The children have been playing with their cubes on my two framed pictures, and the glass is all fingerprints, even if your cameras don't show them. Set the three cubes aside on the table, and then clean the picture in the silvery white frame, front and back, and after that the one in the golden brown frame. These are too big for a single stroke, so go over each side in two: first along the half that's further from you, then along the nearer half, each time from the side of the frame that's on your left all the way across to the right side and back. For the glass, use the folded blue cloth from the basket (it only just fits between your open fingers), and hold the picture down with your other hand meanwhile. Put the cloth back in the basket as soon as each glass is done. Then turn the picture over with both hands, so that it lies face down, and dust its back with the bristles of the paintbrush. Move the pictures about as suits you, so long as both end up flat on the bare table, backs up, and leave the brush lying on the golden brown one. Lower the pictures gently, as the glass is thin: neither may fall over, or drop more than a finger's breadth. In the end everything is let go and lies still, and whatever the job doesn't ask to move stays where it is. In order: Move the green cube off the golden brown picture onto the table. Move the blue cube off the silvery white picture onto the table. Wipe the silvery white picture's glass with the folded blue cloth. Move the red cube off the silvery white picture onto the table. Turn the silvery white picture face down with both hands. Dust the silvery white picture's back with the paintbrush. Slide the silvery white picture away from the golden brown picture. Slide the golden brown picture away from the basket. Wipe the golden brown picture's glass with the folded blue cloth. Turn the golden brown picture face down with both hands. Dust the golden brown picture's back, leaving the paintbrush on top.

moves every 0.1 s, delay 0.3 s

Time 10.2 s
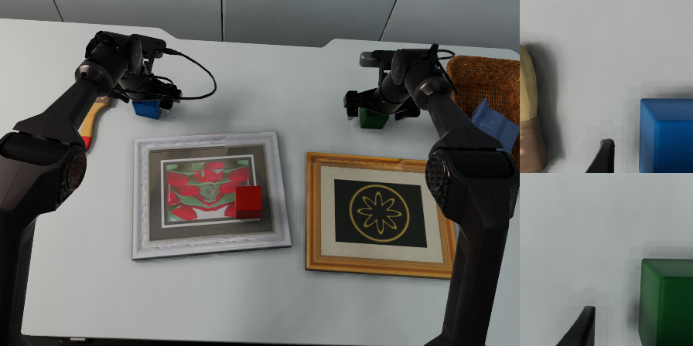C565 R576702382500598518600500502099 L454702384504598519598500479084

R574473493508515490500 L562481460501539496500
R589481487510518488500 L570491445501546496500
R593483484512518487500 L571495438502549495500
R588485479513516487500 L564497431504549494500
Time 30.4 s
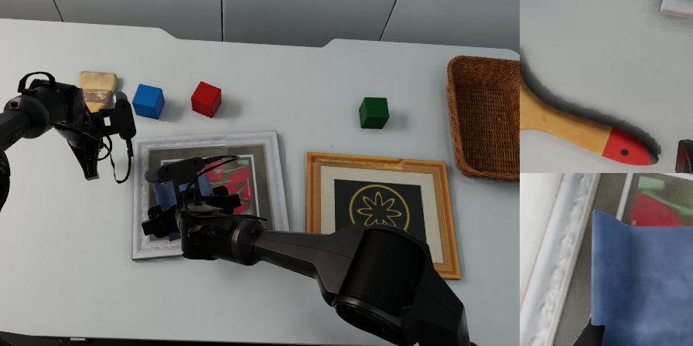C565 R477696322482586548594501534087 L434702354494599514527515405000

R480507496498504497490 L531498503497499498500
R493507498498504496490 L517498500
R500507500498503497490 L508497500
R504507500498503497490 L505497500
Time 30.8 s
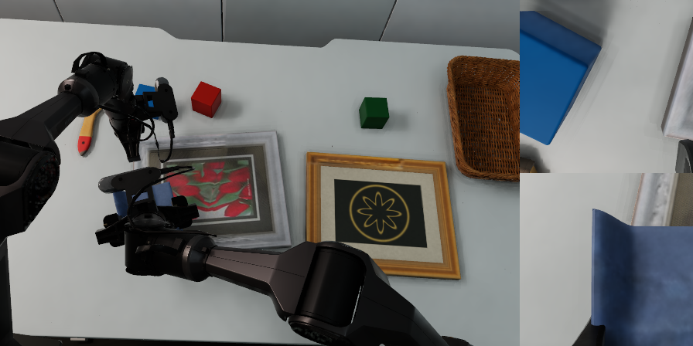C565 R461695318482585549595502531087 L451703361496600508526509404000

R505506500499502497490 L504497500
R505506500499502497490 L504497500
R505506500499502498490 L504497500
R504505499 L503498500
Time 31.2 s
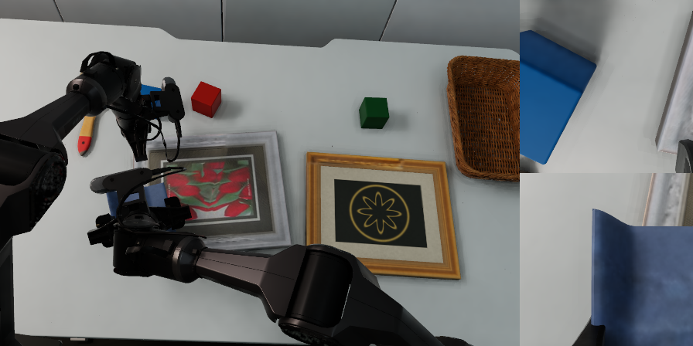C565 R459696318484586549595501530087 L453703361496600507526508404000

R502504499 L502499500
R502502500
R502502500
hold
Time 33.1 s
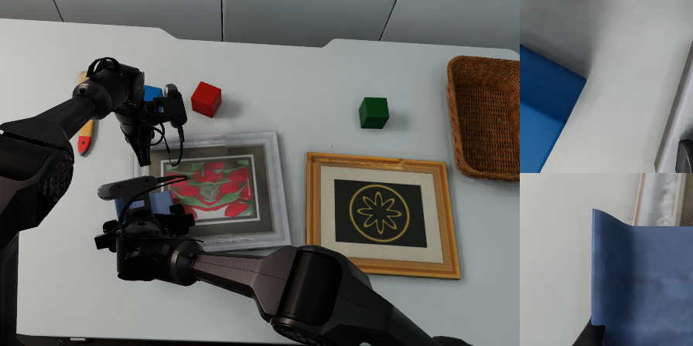C565 R461703318487587548596499527087 L453708360497600505527506404000

R566512508498502498490 L500509500
R579512511498503497490 L500509500
R581511512499503498490 L500509499
R579511510 L499509497
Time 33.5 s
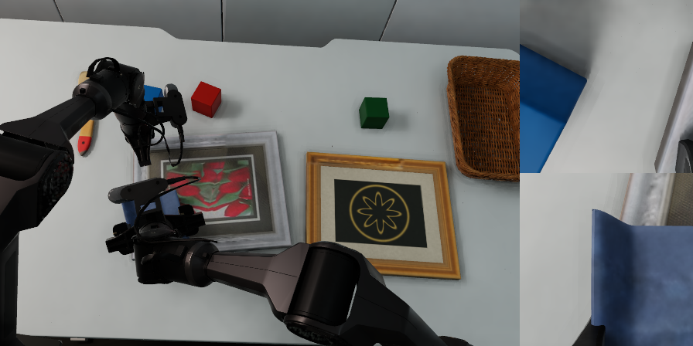C565 R467703318483586549595501531087 L454708361497600505527506404000

R579510509 L499508497
R577510508 L499509497
R575510507 L499508497
R559509505 L499508497
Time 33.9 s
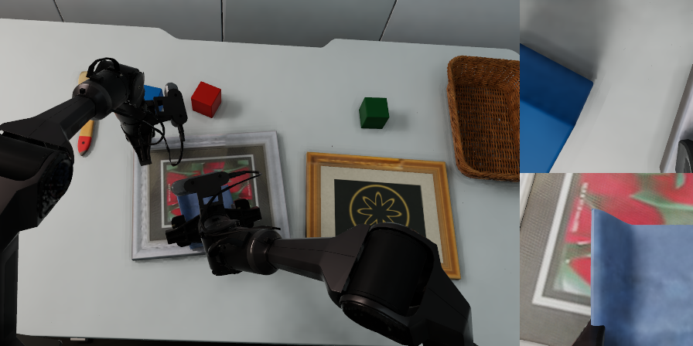C565 R492703321485586549596500529087 L454708361497600507527507404000

R544508502 L499508497
R513509498 L499508497
R490510494 L499508497
R463509491 L499508497
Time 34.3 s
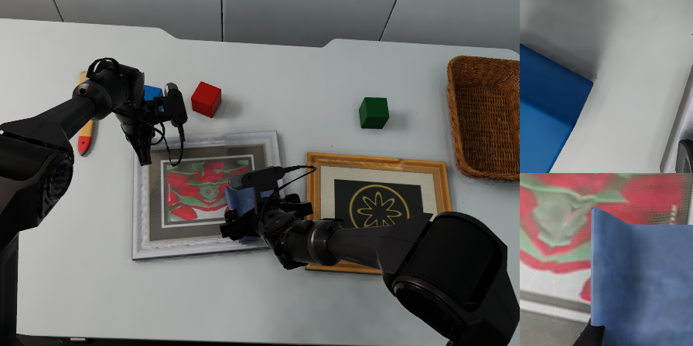C565 R513703325485586549596500529087 L454708361497600507527507404000

R441509489 L499508497
R428509485497498498490 L499508497
R425509483497498498490 L499508497
R426509483497498499490 L499509496
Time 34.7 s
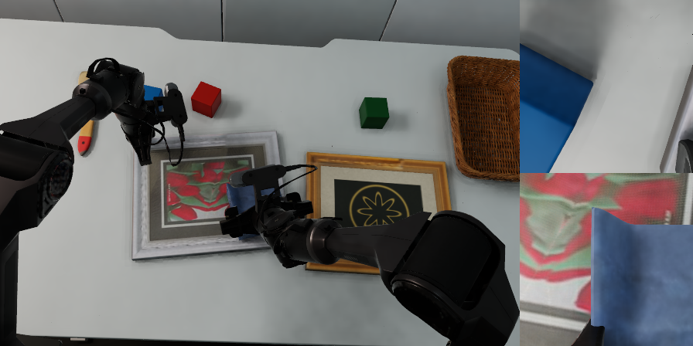C565 R507703325486585551596500527088 L454708361497600507527507404000

R427509483497498499490 L499508497
R429508484497499499490 L499508497
R432508484497499498490 L499508497
R448509486498499498490 L499508497
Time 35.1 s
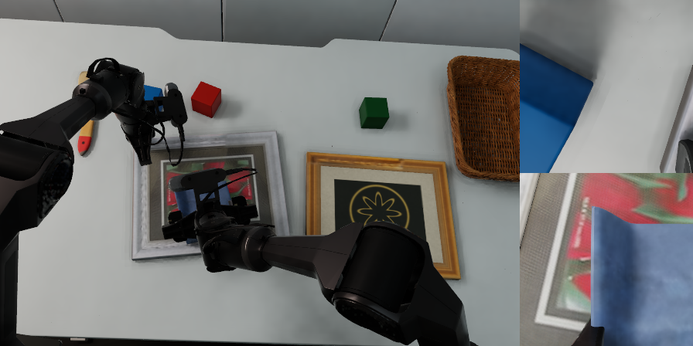C565 R485704323486585550596500527088 L454708361497600507527507404000

R463509488498499498490 L499508497
R482500491498499498490 L499508497
R493489493 L499508497
R509476499 L499508497
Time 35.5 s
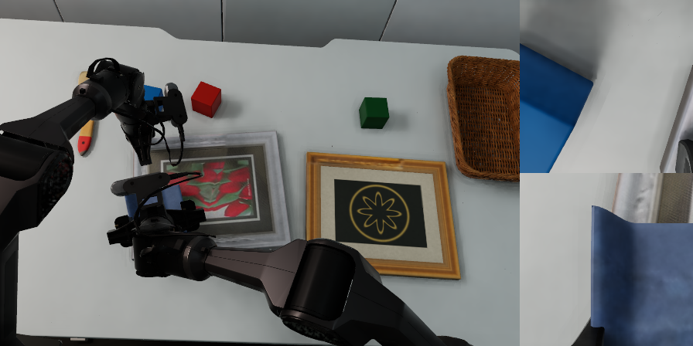C565 R464704320486586550596500527088 L454708361497600507527507404000

R520463506 L499508497
R542458520500501499490 L499508497
R561460531500503499490 L499508497
R577470543498505498490 L499508497
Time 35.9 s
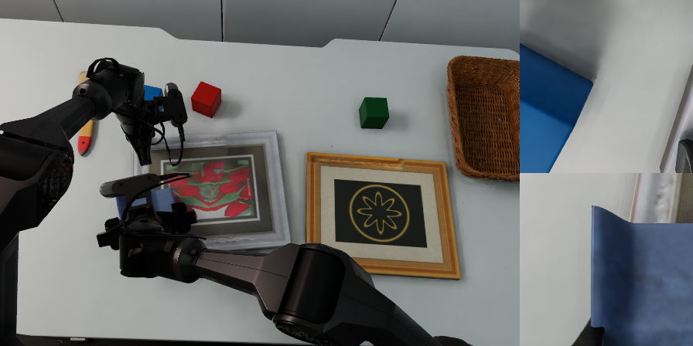C565 R462701318487587548596499528088 L454708361497600507527507404000

R580476547498505498490 L499508497
R578481547497505499490 L499509496
R577484547497505499490 L499508497
R578487547497506499490 L499509497
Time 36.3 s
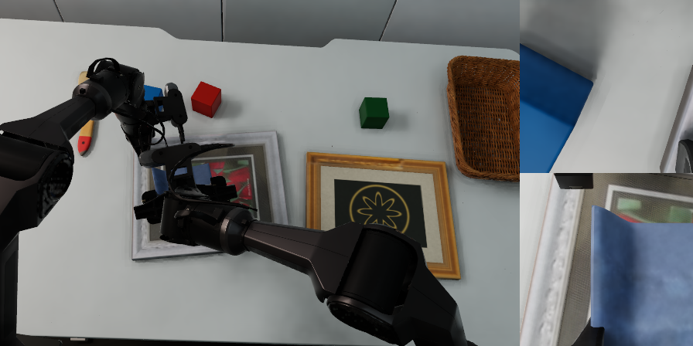C565 R487688330493588546597496522088 L454708361497600507527507404000

R578489546497506500490 L499508497
R579491545498507500490 L499508497
R580492544498506501490 L499508497
R582493542499506501490 L499508497
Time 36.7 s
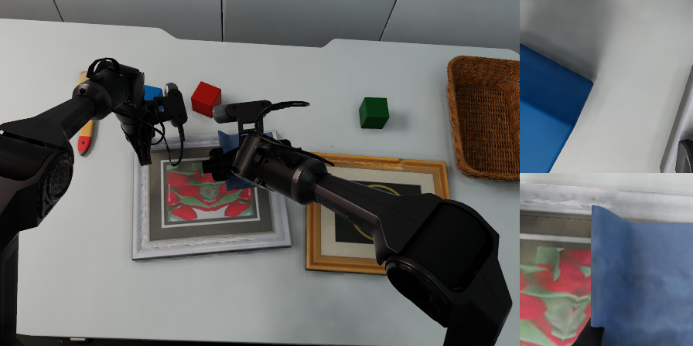C565 R511684344498590543599495514088 L454708361497600507527507404000

R583493541499506502490 L499508497
R583492538501506502490 L499508496
R584491538502506503490 L499508497
R585491536504506503490 L499508497
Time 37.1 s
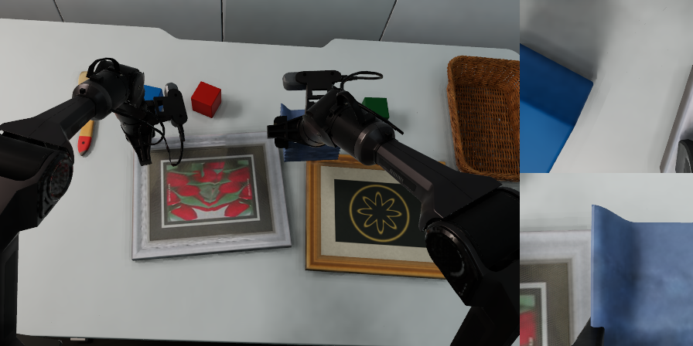C565 R539683357503593538600495504088 L454708361497600507527507404000

R587491534504506503490 L499508497
R589494529505505502490 L499508496
R590496525505505501490 L499508497
R591497519506504500490 L499508497
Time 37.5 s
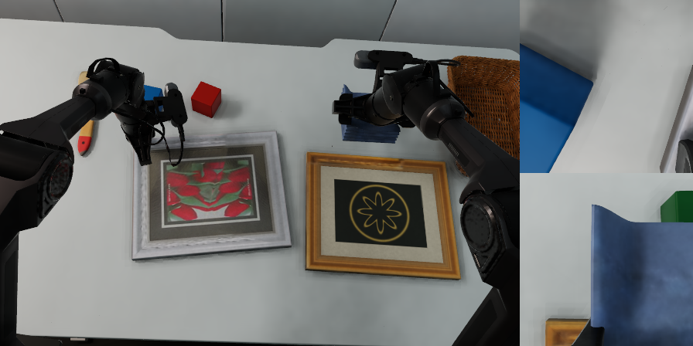C565 R568682367504593536600498495088 L454708361497600507527507404000

R592498517507504500490 L499508497
R594500512508504499490 L499508497
R594501509509504498490 L499508497
R586506505509504498490 L499508497
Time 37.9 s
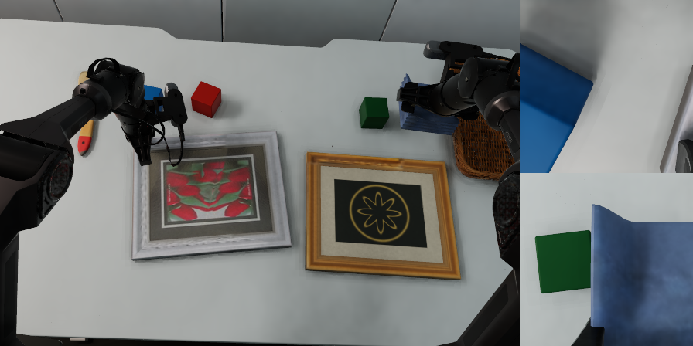C565 R599682373505592538599500487088 L454708361497600507527507404000

R577510503509503497490 L499508497
R553524504507502497490 L499508497
R533534505506500497490 L499508497
R517539507505500498490 L499508497
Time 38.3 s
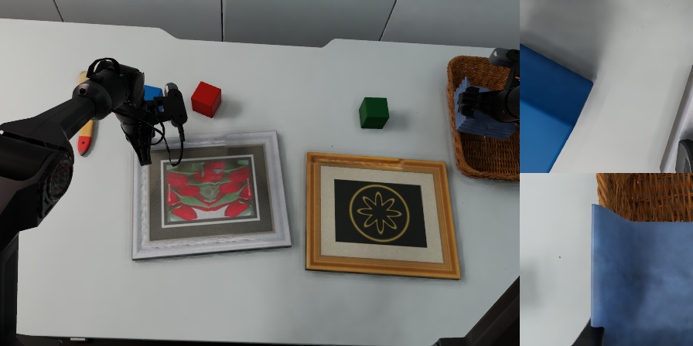C565 R628686373507590543598501481088 L454708361497600507527507404000

R506540507503499498490 L499508497
R504531505 L499508497
R504521505 L499508497
R504509505503500498490 L499508497
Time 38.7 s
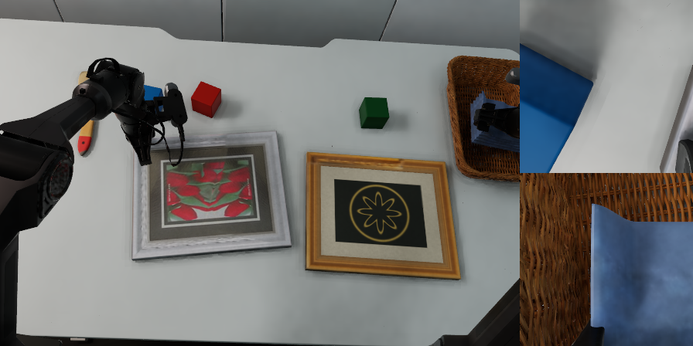C565 R639697372508588546598501480088 L454708361497600507527507404000

R503502505503501499490 L499508496
R502502503 L499508497
R501501503 L499509497
R501501503 L499508497
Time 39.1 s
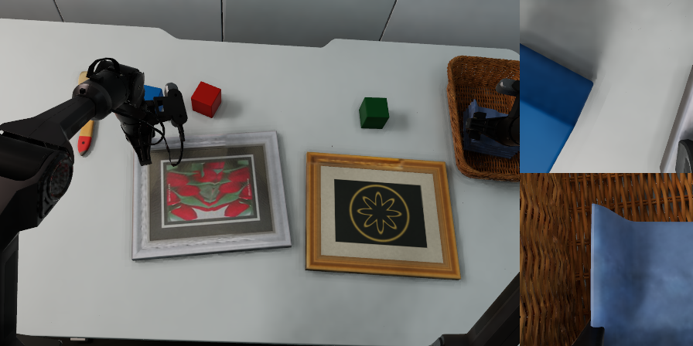C565 R639704373509588547598500481088 L454708361497600507527507404000

R501501503 L499508497
R501501502 L499508497
R501501501 L499508496
L499508497
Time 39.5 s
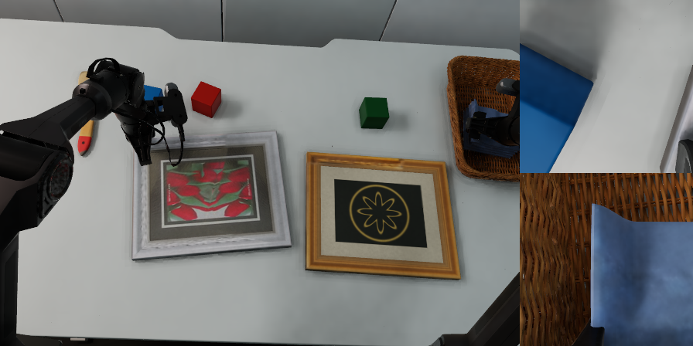C565 R639704373509587548598501480088 L454708361497600507527507404000

L499508497
L499508497
L499508497
L499508497
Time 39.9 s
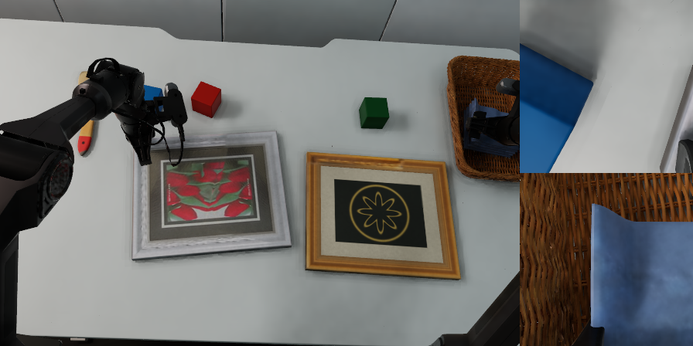C565 R639704374510587549598500480088 L454708361497600507527507404000

R500501500500499500514 L499499496499500501540
R500501500500500500513 L499491496499500501540
R499492500500500500510 L498478489497498499540
R499483499 L498466483495497498540
R499463499 L498464459490492494540
R498444499 L498467439485487490540
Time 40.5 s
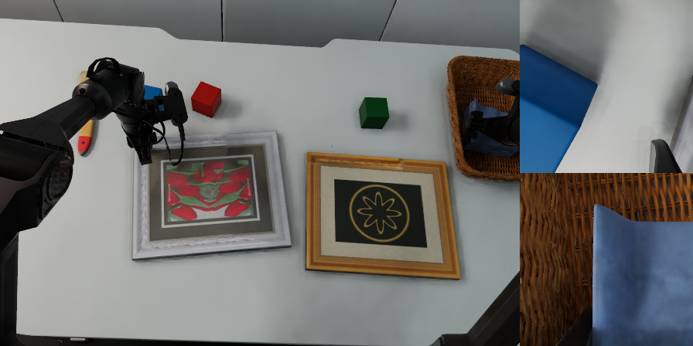C565 R639705374509587549598500481099 L454708362497600508527508404037

R484441501498496500500 L500477418480481486524
R471446501497493501500 L500485407478477484510
R443463500494487503500 L503487406478474485500
R422476498491483505500 L505488410480474486500
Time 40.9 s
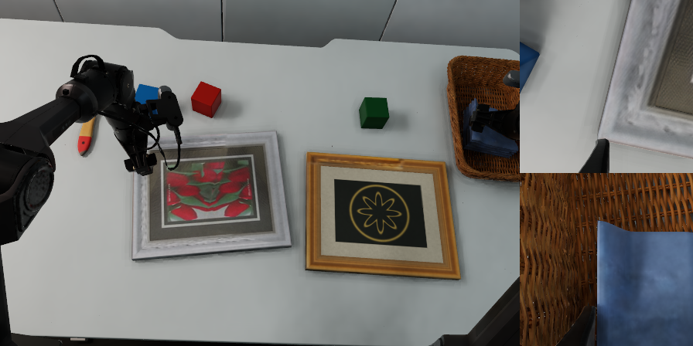C565 R639695373509587548598501480099 L455700348504600496535495407093

R409487493489480506500 L507487427484477488500
R405495486487479506500 L506487441488480490500
R406501478486478505500 L505488462493485493500
R409503473486478505500 L503490476496489495500
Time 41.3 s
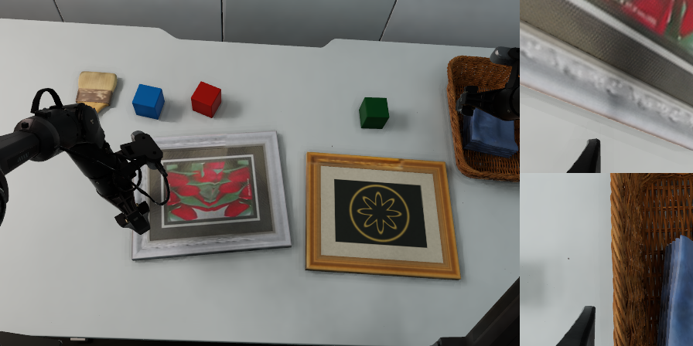C565 R621684374499590544600505493099 L455698316523594474556466424099

R412505466486478504500 L502492490499494497500
R414505462486477504500 L501493497500497498500
R417506455486476503500 L500494500
R419506451486476503500 L499494501
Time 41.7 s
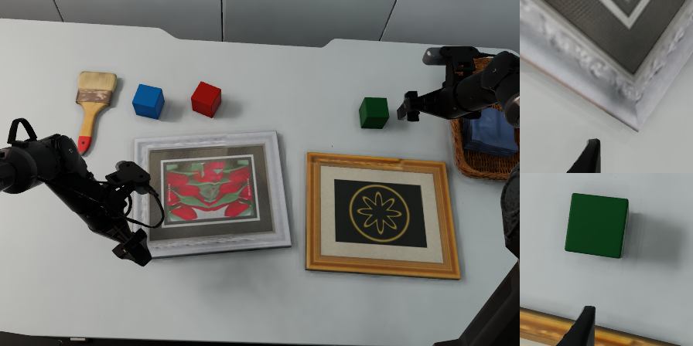C565 R586685368482595526597513519099 L457696302534589469564454439099

R422506444485475503500 L499494501
R425506439485475502500 L499494501
R431506432484474502500 L500495500
R436506428484474501500 L500497499
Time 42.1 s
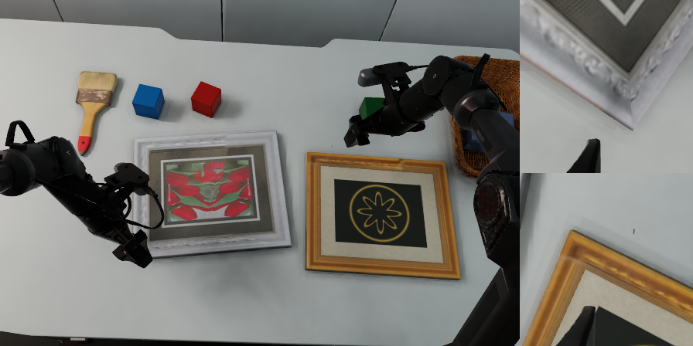C565 R562688356475596509590520539099 L457695302535589470564454439099

R444506425484474501500 L500498498
R451506424485475500500 L500499498
R463505433487478499500 L501499497
R473504442489481499500 L501499498
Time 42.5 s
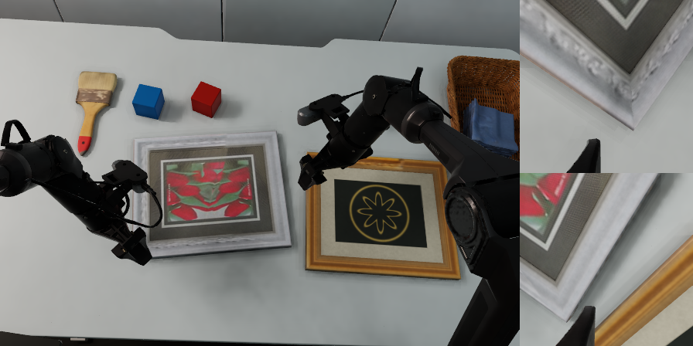C565 R539691335474595485576529559099 L456694303535589472565455439099

R484502458492487499500
R491501470494491499500
R496499482496495500500
R499497489497497500500
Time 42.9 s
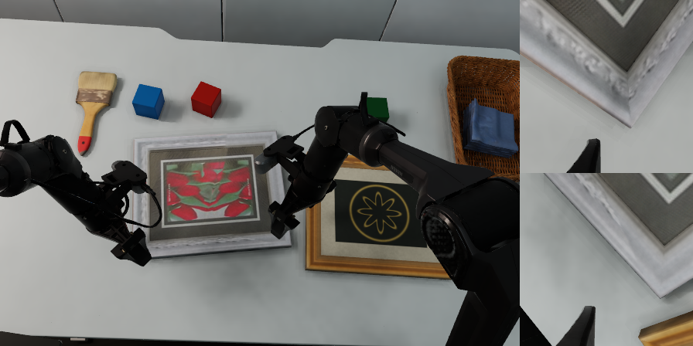C565 R526694315480593468561537570099 L456694302536589471565454439099

R500496493497498500500
R501496494
R501496494
R500496495
